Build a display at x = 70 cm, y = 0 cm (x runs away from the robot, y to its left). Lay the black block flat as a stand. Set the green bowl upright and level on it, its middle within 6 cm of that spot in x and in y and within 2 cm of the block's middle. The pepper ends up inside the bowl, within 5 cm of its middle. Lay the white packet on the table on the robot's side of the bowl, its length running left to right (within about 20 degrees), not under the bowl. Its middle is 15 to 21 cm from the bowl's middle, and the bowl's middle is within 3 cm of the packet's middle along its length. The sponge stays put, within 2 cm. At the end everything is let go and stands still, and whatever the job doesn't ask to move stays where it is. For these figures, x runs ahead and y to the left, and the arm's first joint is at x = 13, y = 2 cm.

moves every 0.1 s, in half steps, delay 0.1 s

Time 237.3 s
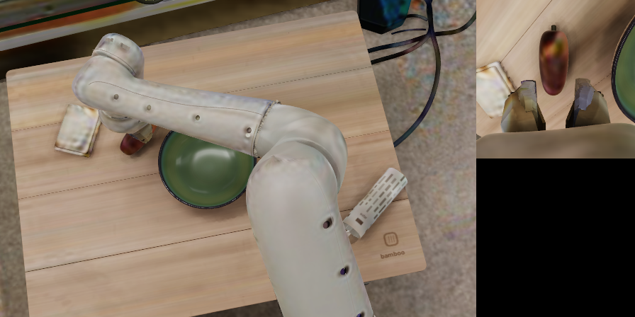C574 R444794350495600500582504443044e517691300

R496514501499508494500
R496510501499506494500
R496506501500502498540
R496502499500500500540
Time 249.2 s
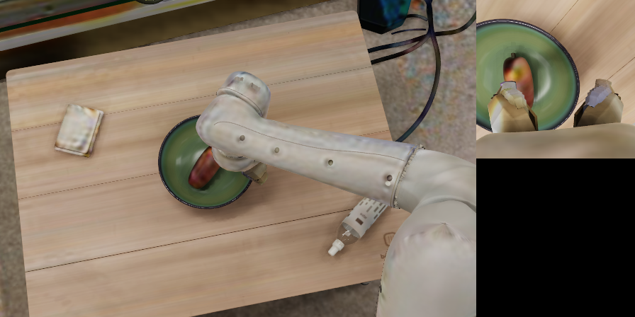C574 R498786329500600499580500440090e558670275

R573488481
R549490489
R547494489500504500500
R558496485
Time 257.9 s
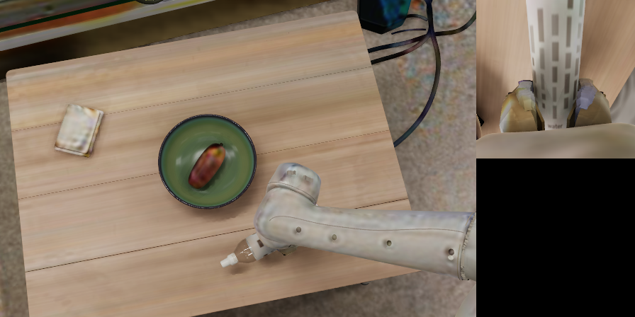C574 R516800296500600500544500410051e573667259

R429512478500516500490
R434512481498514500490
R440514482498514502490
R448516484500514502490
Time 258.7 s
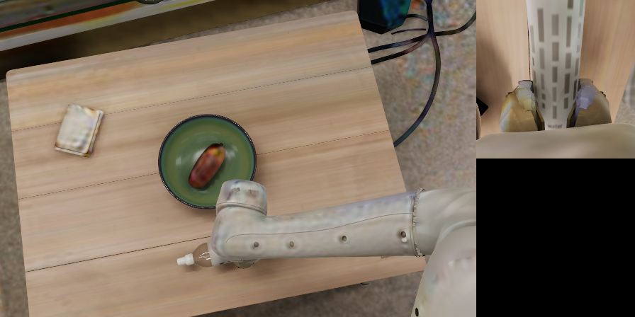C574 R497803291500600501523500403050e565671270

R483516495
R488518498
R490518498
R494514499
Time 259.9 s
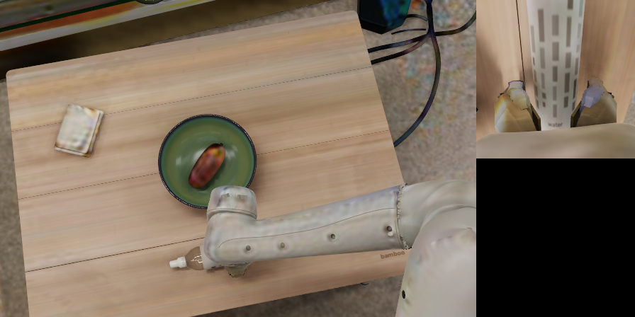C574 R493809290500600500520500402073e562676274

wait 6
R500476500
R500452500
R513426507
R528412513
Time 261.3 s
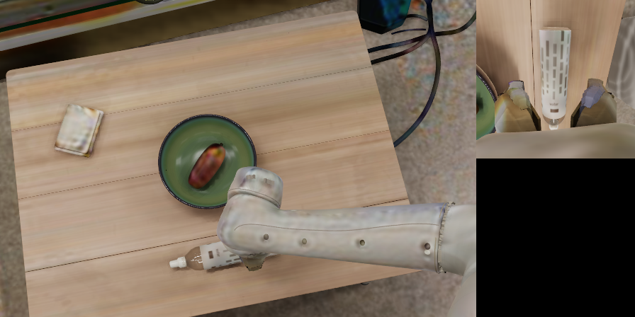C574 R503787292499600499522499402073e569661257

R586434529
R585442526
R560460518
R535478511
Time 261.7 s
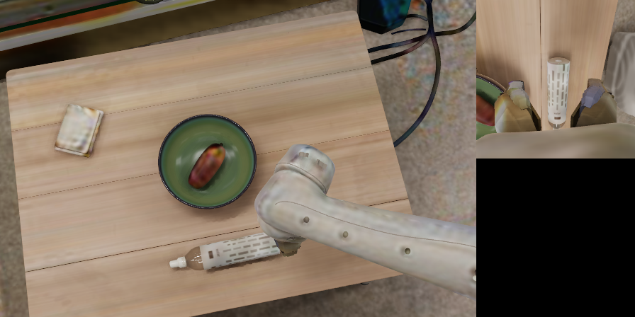C574 R518776297499600499522499402073e575655244

R519486506
R517488505
R515488505
R515490505
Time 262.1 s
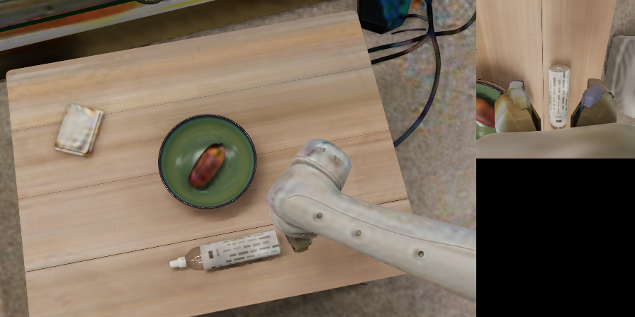C574 R522774298499600500521500402073e576654240

R515488505
R513490505
R507494503
R504496501
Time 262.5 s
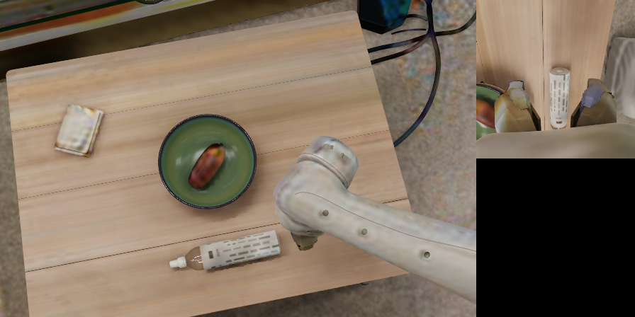C574 R524772298499600500521500402073e576653239

R504496501
R504496501
R502496500
R502496500
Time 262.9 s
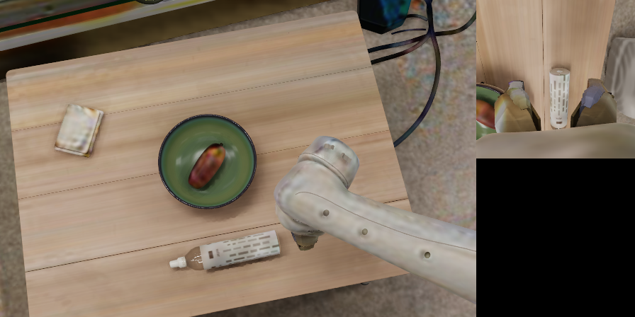C574 R524772298499600500521500402073e576653239

R502496500
R502496500
R502496500
hold
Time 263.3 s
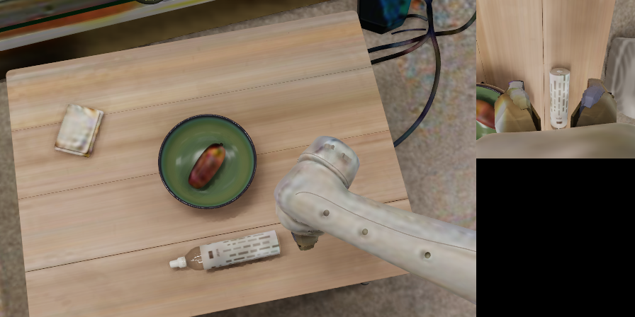C574 R524772298499600500521500402073e576653239

hold
hold
hold
hold
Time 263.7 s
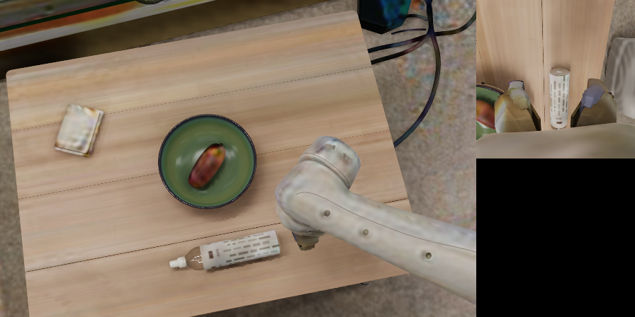C574 R524772298500600500520500402073e576653239

done
